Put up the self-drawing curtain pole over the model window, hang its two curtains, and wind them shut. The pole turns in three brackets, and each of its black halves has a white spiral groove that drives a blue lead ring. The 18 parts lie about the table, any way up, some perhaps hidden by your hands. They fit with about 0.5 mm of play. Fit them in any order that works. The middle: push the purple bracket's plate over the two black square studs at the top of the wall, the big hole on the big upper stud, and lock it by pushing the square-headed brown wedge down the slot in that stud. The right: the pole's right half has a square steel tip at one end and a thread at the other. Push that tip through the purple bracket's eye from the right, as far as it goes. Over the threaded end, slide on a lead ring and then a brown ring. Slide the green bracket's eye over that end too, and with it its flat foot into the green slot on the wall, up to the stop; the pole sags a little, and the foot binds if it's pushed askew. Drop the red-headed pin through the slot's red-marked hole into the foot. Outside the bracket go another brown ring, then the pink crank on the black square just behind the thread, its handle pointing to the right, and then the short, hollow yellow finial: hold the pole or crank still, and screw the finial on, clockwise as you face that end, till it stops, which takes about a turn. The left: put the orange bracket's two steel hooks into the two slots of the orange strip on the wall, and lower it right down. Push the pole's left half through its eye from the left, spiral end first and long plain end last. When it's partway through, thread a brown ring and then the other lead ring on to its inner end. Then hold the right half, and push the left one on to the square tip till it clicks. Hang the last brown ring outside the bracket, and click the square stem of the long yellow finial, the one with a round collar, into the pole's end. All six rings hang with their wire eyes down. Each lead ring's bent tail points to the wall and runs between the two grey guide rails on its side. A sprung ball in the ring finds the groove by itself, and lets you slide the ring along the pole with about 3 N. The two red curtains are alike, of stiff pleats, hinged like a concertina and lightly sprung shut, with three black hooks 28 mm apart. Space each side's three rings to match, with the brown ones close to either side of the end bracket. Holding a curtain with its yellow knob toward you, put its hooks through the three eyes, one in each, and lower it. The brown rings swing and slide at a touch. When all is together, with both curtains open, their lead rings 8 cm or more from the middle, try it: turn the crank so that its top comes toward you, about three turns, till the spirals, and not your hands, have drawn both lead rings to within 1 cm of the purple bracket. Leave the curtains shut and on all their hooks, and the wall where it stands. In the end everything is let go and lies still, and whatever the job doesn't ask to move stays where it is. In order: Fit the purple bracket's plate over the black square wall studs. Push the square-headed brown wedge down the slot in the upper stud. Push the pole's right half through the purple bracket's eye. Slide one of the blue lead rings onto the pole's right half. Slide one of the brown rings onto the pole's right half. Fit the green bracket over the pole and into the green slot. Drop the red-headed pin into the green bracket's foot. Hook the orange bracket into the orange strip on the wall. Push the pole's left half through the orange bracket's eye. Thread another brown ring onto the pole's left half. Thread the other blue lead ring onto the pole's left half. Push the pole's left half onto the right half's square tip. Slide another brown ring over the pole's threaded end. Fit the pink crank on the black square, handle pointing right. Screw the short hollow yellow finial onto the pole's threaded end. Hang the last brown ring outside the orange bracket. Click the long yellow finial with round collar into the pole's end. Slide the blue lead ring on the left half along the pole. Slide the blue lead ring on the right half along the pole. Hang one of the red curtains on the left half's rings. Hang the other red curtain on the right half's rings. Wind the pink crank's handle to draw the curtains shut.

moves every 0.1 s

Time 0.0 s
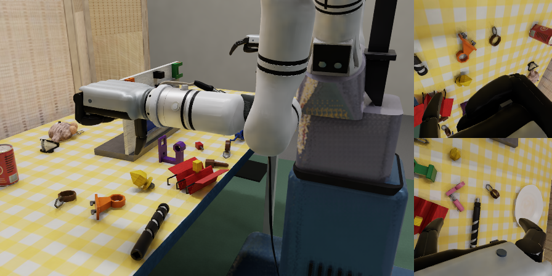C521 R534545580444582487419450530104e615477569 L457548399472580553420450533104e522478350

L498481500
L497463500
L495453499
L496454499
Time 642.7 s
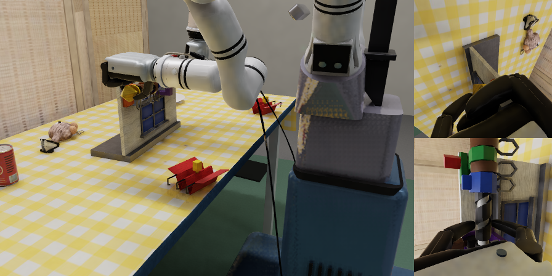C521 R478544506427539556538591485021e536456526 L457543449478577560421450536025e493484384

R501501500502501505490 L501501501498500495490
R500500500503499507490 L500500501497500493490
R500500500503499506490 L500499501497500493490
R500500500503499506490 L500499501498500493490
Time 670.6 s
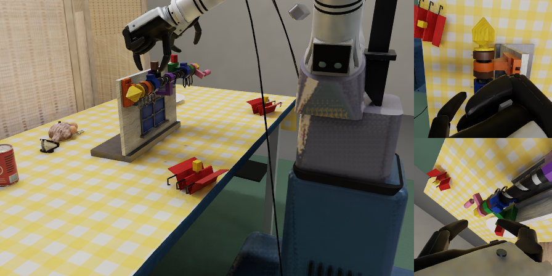C521 R486525513522585549410537476042e550434534 L465533472500600500406500535044e492458423

R497507503493514507500
R497507503492514506500
R497507503492514506500
R497507504492514507500
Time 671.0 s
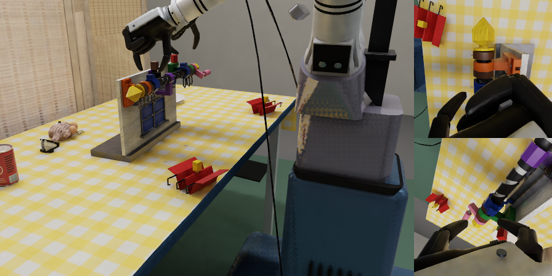C521 R484527515521592532403525493042e548437534 L465533472500600500406500535044e492458423

R498508502492514507500
R498508503492514507500
R498508503491514507500e493516505
R498508504491514507500e493517506
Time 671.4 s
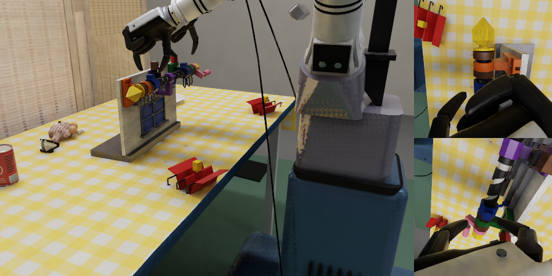C521 R483530516516598514402514512042e545442535 L465533472500600500406500535044e492458423

R498507503492513507500
R499507503493512507500
R500505502495508504500
R500505502495508504500
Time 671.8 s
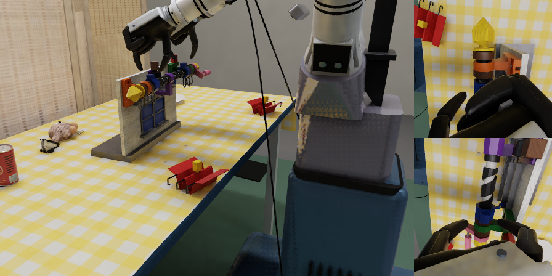C521 R483532517508600502404507527042e543447536 L465533472500600500406500535044e492458423

R498506502492511506500
R500506503495508504500
R500503501499503501500
hold
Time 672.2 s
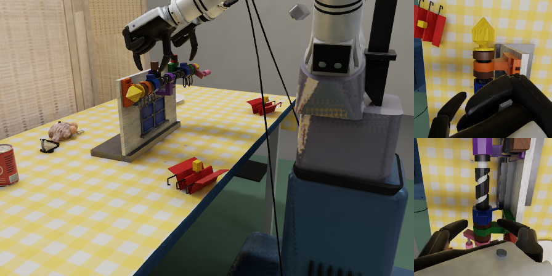C521 R482534518503600496406505535042e542450536 L465533472500600500406500535044e492458423

hold
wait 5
R500508500
R501514500
R502512501499501500500
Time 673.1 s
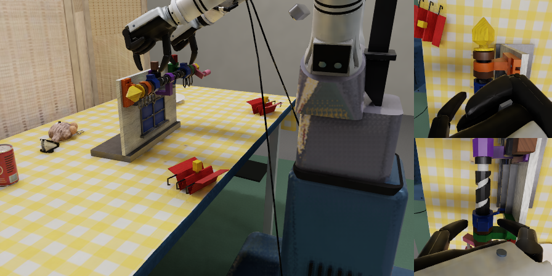C521 R482537517503600495406505535042e541452535 L465533472500600500406500535044e492458423

R501510502
R500510502
R501510501
R500507501
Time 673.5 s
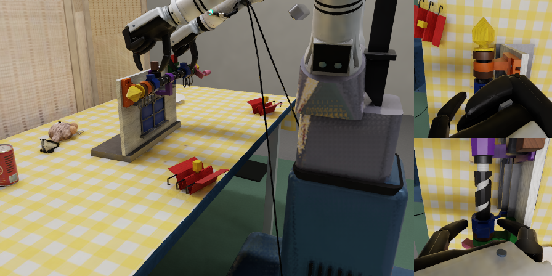C521 R483541517503600495407505535042e540455535 L465533472500600500406500535044e492458423

R500507502
R500508502
R500507501
R500504501500500500490
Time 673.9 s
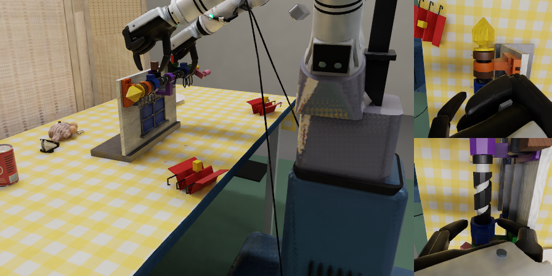C521 R482543517503600495407505535042e539457535 L465533472500600500406500535044e492458423

R500503502500500500490
R500502502500500500460
R500501501500500500463
R500501501500500500472
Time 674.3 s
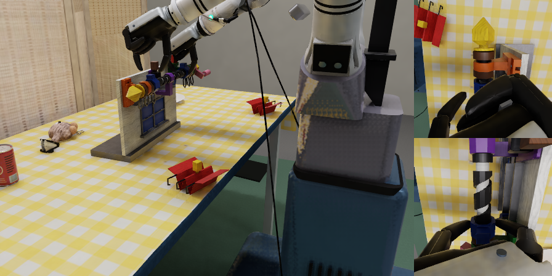C521 R483544517503600495407505535033e539457535 L465533472500600500406500535044e492458423

R500501501500500500472
R500501501500500500472
hold
hold
hold
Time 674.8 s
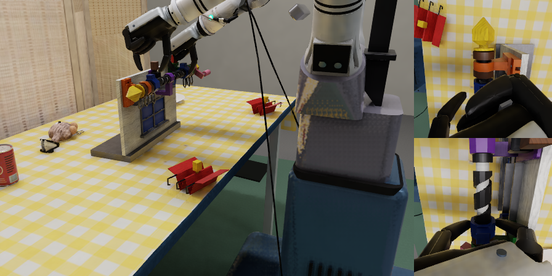C521 R483544517503600495407505535033e539457534 L465533472500600500406500535044e492458423

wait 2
R499501499501500501490
R498501497
R498500495502500502490
R497500493
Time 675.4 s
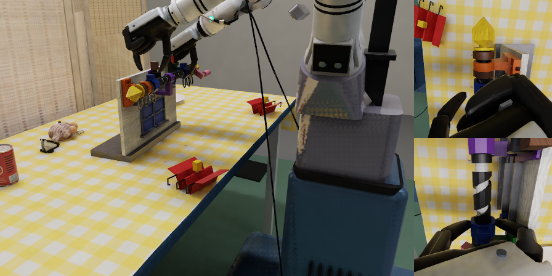C521 R482544517502600498407502536033e538458532 L465533472500600500406500535044e492458423

R497500492502499502490
R497500494
R498501497
hold
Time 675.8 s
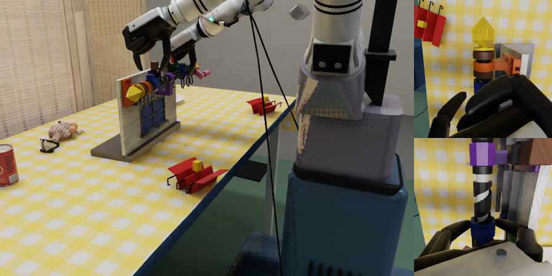C521 R482544515500600499406501535033e537459530 L465533472500600500406500535044e492458423

hold
hold
R499500500500500501514
R499500500500500501507
hold
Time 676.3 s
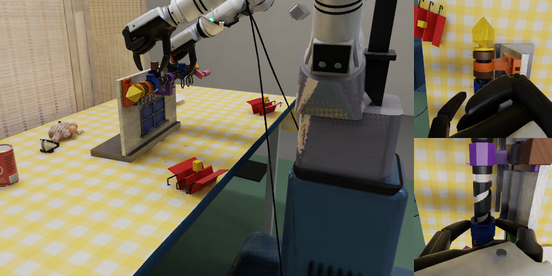C521 R482544515500600499407500536033e537459530 L465533472500600500406500535044e492458423

hold
hold
hold
R500499500500499500515
R500498500500499500515
